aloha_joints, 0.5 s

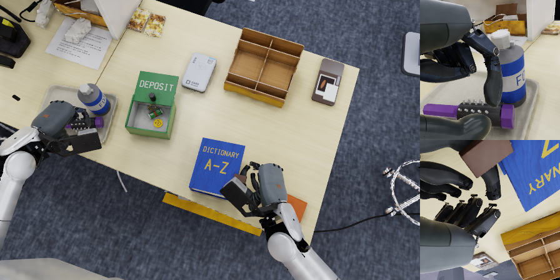R joints -19 -17 60 -84 19 -15 16, 343 -47 73, 0 65 -76, 98 16 14, 0, tips 21 91 49, 6 125 123, -22 86 78, -43 102 81, -63 119 75. L joints 8 21 10 -100 -45 -28 -6, 350 380 107, 18 -30 -94, -98 -11 -15, 11, tips 21 -60 64, 13 -124 131, -18 -102 59, -38 -117 64, -56 -130 67. Camera 195 -10 851, 28 9 -96, 29 -96 0
[0.136, 0.372, 0.174, -1.739, -0.789, -0.495, -0.107, 0.11, 0.021, -0.060, 0.064, 0.013, -0.124, 0.131, -0.018, -0.102, 0.059, -0.038, -0.117, 0.064, -0.056, -0.130, 0.067, -0.323, -0.295, 1.052, -1.463, 0.327, -0.267, 0.273, 0.00, 0.021, 0.091, 0.049, 0.006, 0.125, 0.123, -0.022, 0.086, 0.078, -0.043, 0.102, 0.081, -0.063, 0.119, 0.075]

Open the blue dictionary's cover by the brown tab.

[0.120, 0.208, 0.032, -1.745, -0.666, -0.436, -0.317, 0.00, 0.021, -0.062, 0.066, 0.012, -0.118, 0.126, -0.018, -0.102, 0.059, -0.038, -0.117, 0.064, -0.056, -0.130, 0.067, -0.315, -0.151, 0.944, -1.580, 0.130, -0.179, 0.207, 0.00, 0.021, 0.091, 0.049, 0.006, 0.125, 0.123, -0.022, 0.086, 0.078, -0.043, 0.102, 0.081, -0.063, 0.119, 0.075]
